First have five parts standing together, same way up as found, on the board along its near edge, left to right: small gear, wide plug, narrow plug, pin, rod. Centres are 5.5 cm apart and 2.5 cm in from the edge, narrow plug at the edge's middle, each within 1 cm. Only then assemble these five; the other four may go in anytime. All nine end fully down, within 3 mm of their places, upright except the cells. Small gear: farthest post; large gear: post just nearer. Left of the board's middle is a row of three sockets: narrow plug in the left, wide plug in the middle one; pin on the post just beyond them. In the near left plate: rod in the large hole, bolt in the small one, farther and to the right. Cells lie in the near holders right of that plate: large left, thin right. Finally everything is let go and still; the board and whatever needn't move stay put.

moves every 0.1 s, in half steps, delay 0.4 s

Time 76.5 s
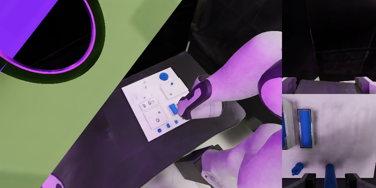C563 R575694320509598484589499545037e573542281 L423581282451553570583503556078e509541156

R500480500
R500462500
R496422502
R486388496
R457382532502506508500e680458408
R432384571506506513500e628472434
R414412611508506514500
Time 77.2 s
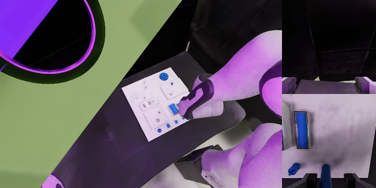C563 R577692322512598485588496547037e577540279 L423581282451553570583503556078e509541156

R409446634507504507500
R410480644506500501517
R416504653505498496517
R421518660505496492509
R420524665505496492500
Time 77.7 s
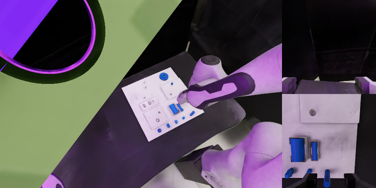C563 R566674338502599490590502544037e589537272 L423581282451553570583503556078e509541156

R421530668505498492500
R422534670505498496500
R435556653
R444576635501500498500
R465588594
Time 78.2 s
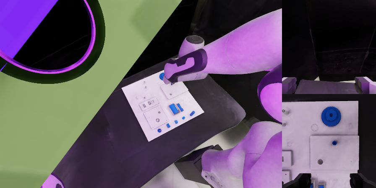C563 R549672366500600497590501544053e568544282 L423581282451553570583503556078e509541156

R481588561
R489570536
R494548525
R495524523e500520523
R496508521
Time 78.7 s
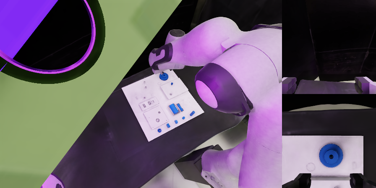C563 R539685386501600499590500544053e554559296 L423581282451553570583503556078e509541156

R497496520
R500488519
R498484518
R499484516
R499484516
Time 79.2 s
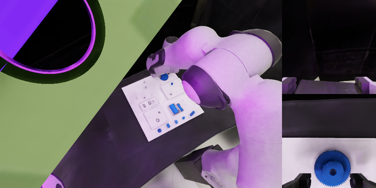C563 R539695387501600498590500544053e550566301 L423581282451553570583503556078e509541156

R500486512
R502488508
R503492502
R503494499
R504494498
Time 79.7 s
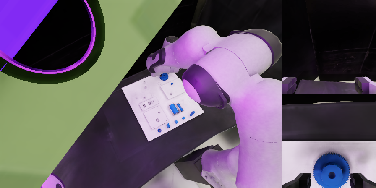C563 R538694389500600499590500544053e551566302 L423581282451553570583503556078e509541156

R502496497
R502496497
R502496497
R502496497
R500496496
